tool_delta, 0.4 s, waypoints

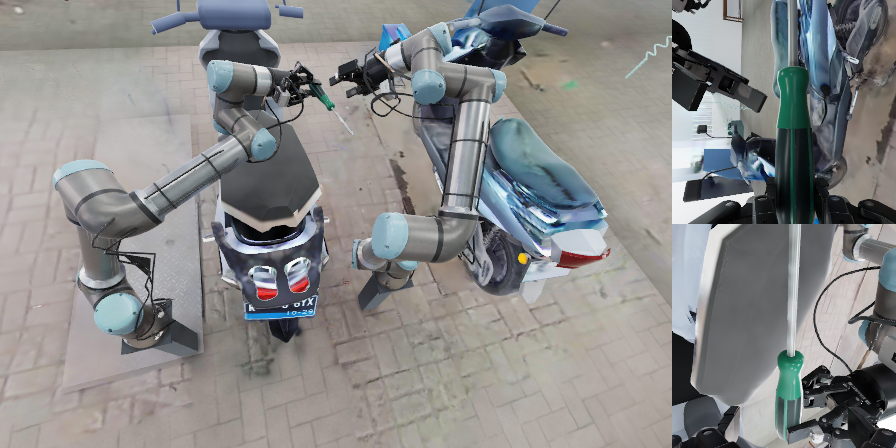R 80 575 795, -75 65 14, -64 -66 -39, 88. L 10 614 842, 82 34 46, -30 94 -17, 33. Camera 1728, 11 86 49, 99 -13 0

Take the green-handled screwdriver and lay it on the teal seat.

R500505501499500500500 L500500500500500500467
